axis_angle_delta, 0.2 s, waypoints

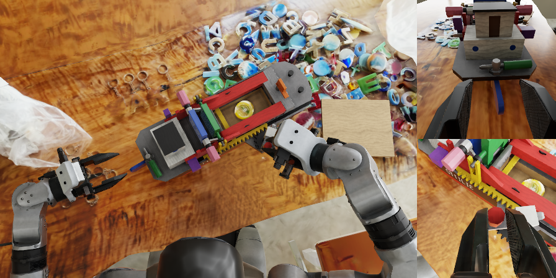R 266 -111 160, 31 67 -68, 91 -42 1, 14. L 226 187 106, 44 -87 -21, -89 -45 -2, 40. Camera 117 -2 846, 23 1 -97, 4 -100 0

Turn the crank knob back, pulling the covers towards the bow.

right position: 1.5 1.9 -0.1; rotation: -0.16 0.30 -0.94 0.3; gripper: 0.0
left position: 0.0 -0.1 0.0; rotation: 0.12 -0.13 0.98 0.4
